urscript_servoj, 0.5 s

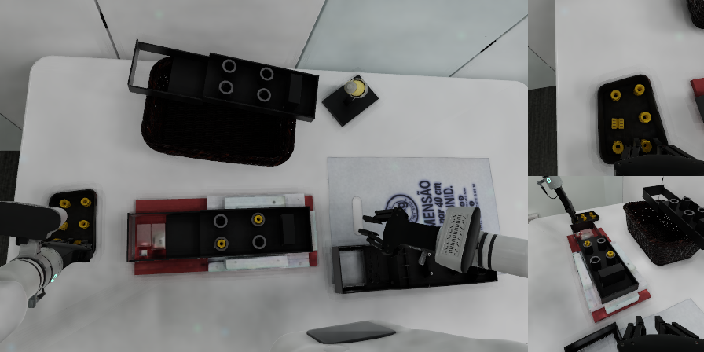R joints -5 79 -129 -115 -110 -37 134, 215 -100 109, 27 65 -71, 92 -39 0, 15. L joints 8 -58 -48 -87 -79 27 191, 200 457 24, 27 -4 -96, -17 -99 0, 15. Camera 148 208 858, 22 -14 -97, -4 -99 14
servoj([-0.0790, 1.3863, -2.2593, -2.0048, -1.9233, -0.6545, 2.3377]) # right
rq_move(192) # right
servoj([0.1340, -1.0148, -0.8422, -1.5119, -1.3760, 0.4757, 3.3361]) # left
rq_move(193) # left

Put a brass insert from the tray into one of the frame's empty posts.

rq_move(187) # right
servoj([0.1295, -1.0163, -0.8389, -1.5085, -1.3859, 0.4796, 3.3408]) # left
rq_move(226) # left
